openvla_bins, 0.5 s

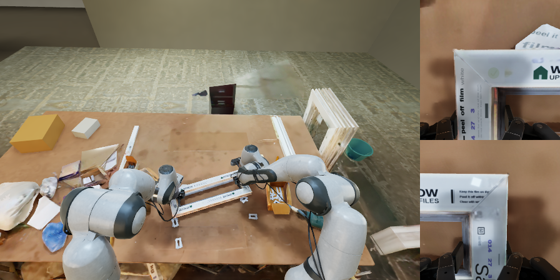R 212 289 1258, -2 69 72, 93 -24 26, 56. L -216 383 1152, -2 69 72, 94 -23 24, 58. Camera 1151, 2 -69 -73

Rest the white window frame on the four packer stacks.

139 166 92 128 128 128 44 139 167 92 128 128 128 51
